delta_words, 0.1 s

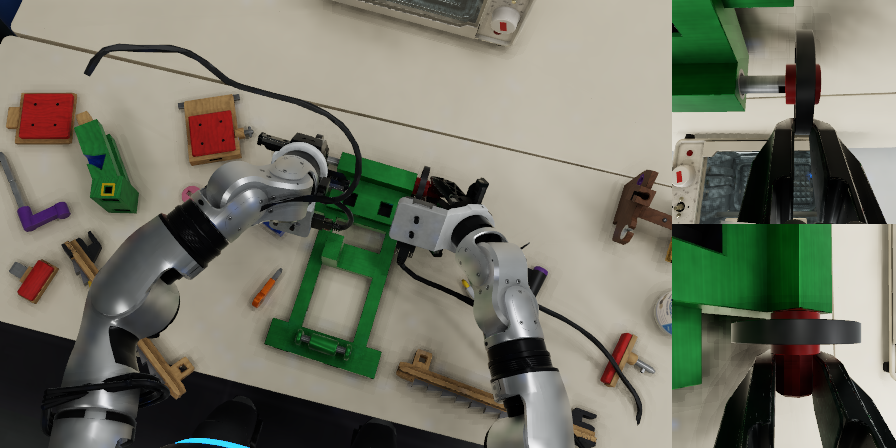R 126 784 258, -29 62 73, 22 -70 68, 17. L -25 751 306, 16 76 62, -96 -3 28, 8. Camera 808, 0 97 26, 100 0 0

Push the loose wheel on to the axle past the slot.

R left 15 up 5 away 1 tipaway 1 ccw 2 tipleft 1 close 17 L right 14 up 1 near 4 cw 1 tipright 2 close 8
